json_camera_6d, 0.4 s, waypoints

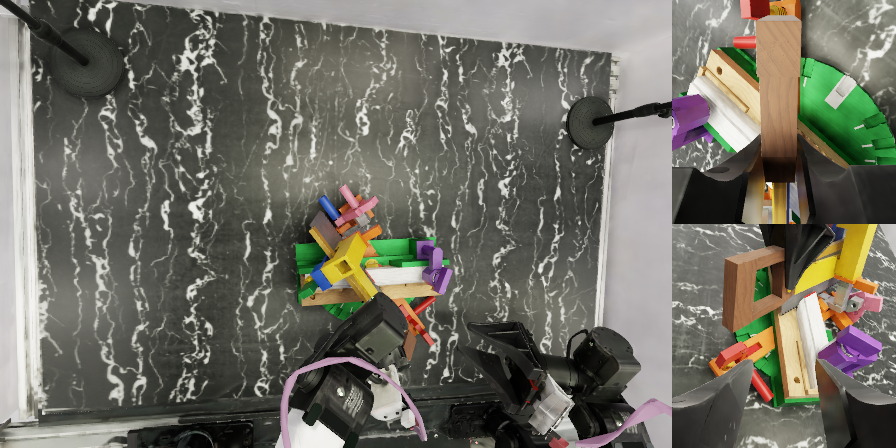R 227 199 642, -98 -19 -3, 18 -86 -48, 49. L 82 162 657, 51 14 85, -78 48 39, 18. Camera 723, 18 6 -98
{"right": {"position": [0.227, 0.199, 0.642], "rotation": [-0.063, 0.475, -0.878, 0.183, -0.859, -0.478], "gripper": 0.049}, "left": {"position": [0.082, 0.162, 0.657], "rotation": [0.351, 0.866, -0.356, -0.784, 0.479, 0.394], "gripper": 0.018}}

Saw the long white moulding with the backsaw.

{"right": {"position": [0.227, 0.199, 0.642], "rotation": [-0.063, 0.475, -0.878, 0.183, -0.859, -0.478], "gripper": 0.048}, "left": {"position": [0.085, 0.167, 0.659], "rotation": [0.319, 0.862, -0.394, -0.792, 0.471, 0.388], "gripper": 0.000}}
